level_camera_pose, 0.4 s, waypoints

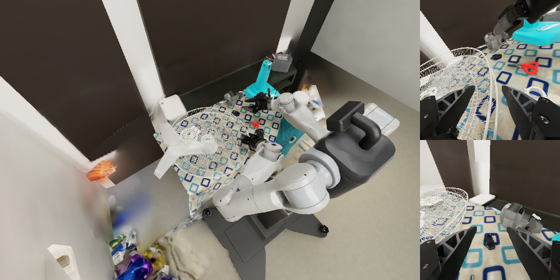R 216 885 829, -81 43 39, 43 0 90, 56. L 207 921 630, -30 51 81, 95 27 18, 51. Camera 996, 0 84 54, 100 0 0
R554721457419543539543500590056 L552730407470551581595527518051

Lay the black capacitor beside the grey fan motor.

R554721457419543539543500590057 L551716410470550581594527518052
